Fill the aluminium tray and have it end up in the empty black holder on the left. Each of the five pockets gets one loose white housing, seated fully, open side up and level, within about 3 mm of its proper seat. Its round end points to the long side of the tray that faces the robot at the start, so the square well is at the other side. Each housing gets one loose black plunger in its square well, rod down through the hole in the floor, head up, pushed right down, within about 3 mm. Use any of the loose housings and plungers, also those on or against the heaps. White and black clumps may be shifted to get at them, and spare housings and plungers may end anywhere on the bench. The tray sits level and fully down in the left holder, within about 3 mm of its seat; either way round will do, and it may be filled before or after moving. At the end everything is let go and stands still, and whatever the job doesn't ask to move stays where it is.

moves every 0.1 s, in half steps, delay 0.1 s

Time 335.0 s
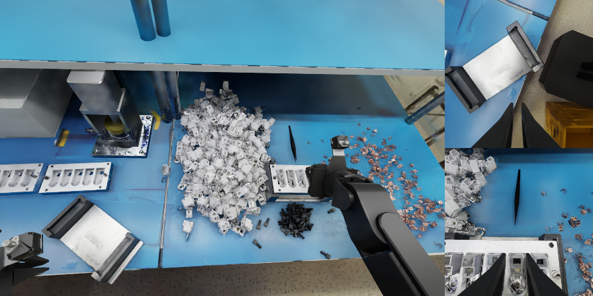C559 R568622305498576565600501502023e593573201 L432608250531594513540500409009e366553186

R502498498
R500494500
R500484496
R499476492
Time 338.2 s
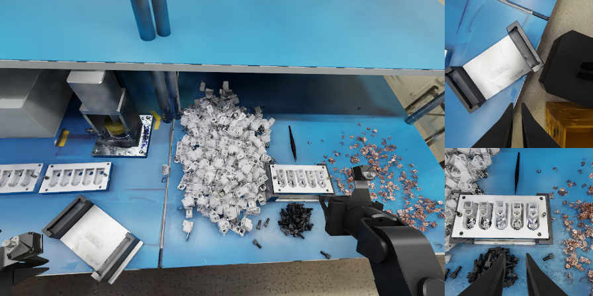C559 R569615284498577563600501503023e605575185 L432608250531594513540500409009e366553186

R521500455482492501500
R525508450480490501500
R526516448478490501500
R525522450476490500500
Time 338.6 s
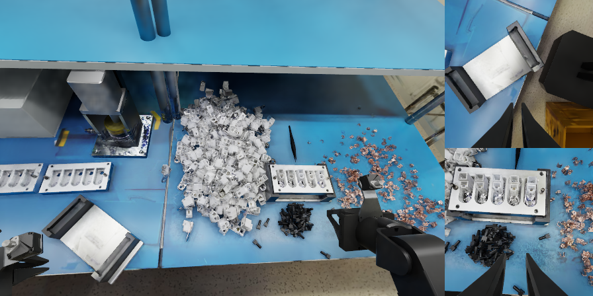C559 R573617274493587549599503510023e610571181 L432608250531594513540500409009e366553186

R523524449476490500500
R525530452478492501500
R529536450476490500500
R530542448474490502500
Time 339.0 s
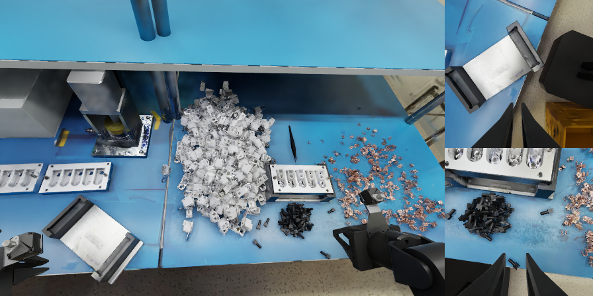C559 R575621264486593534598508519023e614567177 L432608250531594513540500409009e366553186

R537544452474494500500
R532536468482498497500
R526536472484498499500
R520536469482496501500
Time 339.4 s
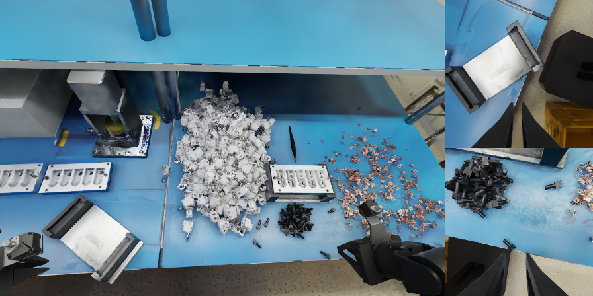C559 R578626257483596523596512523023e616566175 L432608250531594513540500409009e366553186

R528538468482498499500
R526532474484498499500
R522528477486500499500
R517520487492502499500
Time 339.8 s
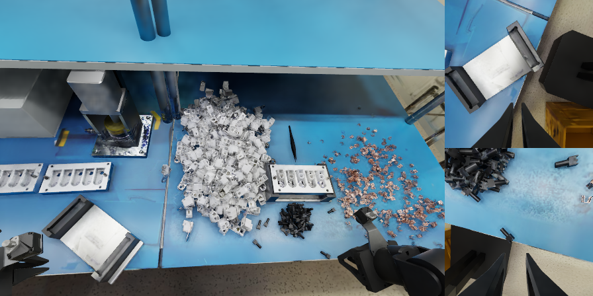C559 R580630253481597514596515525023e616565175 L432608250531594513540500409009e366553186

R515514491498476496500
R513514491505450492500
R524512500511430485500
R526502506517412485500
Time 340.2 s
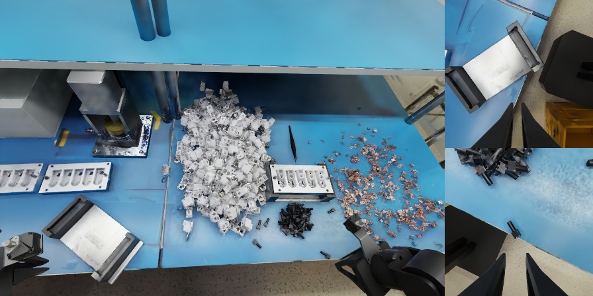C559 R578632251480597511579510560023e616563177 L432608250531594513540500409009e366553186

R526502508517410485500
R528504504515412483500
R522502505515410485500
R509500509515410489500
